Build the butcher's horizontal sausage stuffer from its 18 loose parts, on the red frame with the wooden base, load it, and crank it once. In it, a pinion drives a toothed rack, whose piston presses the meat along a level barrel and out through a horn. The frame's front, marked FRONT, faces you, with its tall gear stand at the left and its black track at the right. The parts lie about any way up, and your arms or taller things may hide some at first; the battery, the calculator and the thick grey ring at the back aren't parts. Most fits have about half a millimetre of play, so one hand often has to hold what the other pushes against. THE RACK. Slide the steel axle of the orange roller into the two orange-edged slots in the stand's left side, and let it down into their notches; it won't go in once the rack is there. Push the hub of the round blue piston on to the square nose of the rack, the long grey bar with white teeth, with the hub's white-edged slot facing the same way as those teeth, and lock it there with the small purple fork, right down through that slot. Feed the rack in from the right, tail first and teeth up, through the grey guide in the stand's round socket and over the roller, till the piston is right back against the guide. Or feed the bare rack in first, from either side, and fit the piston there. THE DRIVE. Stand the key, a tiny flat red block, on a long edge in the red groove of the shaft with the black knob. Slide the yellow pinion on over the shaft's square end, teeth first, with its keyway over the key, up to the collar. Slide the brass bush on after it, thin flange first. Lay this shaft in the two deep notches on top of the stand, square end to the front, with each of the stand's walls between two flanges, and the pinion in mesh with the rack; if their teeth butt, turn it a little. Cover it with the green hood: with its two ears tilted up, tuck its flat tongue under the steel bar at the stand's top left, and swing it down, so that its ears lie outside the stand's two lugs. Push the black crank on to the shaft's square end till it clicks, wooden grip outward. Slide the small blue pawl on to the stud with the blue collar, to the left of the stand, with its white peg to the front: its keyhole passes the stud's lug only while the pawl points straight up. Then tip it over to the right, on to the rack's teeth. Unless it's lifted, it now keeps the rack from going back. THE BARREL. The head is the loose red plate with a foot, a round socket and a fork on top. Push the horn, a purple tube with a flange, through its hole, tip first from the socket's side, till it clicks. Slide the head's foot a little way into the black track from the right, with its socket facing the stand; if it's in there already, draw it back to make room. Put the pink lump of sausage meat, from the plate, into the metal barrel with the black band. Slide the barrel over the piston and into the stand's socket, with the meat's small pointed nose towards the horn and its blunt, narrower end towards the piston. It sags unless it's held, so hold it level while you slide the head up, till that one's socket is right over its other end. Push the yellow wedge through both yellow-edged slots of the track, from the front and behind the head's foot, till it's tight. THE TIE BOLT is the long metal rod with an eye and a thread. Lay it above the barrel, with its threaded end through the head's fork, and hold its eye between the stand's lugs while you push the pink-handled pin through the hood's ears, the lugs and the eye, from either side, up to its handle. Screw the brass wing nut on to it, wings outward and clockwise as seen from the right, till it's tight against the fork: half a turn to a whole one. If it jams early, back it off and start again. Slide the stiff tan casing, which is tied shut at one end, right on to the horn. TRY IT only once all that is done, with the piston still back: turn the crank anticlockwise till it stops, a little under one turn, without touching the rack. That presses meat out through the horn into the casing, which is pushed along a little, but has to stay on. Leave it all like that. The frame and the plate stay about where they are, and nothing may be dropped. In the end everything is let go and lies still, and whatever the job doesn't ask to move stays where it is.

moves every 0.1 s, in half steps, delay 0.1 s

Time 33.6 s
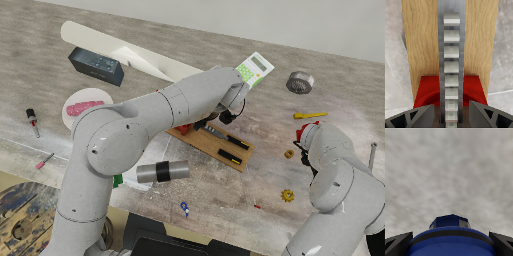C567 R617737293537585463570500571055e569624270 L503707347478597512451500413035e459614294

R500500498
R500500498
hold
R498500500
R498484500 L505490495496506493510
R500466500 L510480490495510487510
R483458508514494507490 L519460482494516475526
R465462516526488515490 L527448474492522465521
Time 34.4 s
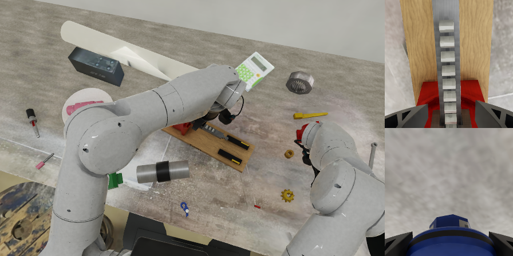C567 R617733293537586465570499572055e570620267 L505705345486598511446502416049e454612294

R432476525542480524490 L527440472491522461532
R411488534553472529490 L527440472491522461522
R397492535556466531490 L528438469491526459517
R397492537555462527490 L530434469493526457507
